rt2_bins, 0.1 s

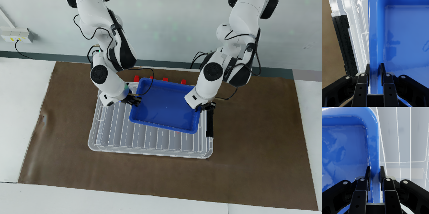R 522 -139 253, -10 27 -96, -17 -95 -25, 18. L 531 179 262, 1 0 -100, -13 -99 0, 20. Camera 979 30 1286, -40 -3 -92, -8 100 0

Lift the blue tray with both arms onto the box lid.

0 138 113 125 129 128 136 255 129 112 125 128 128 136 255
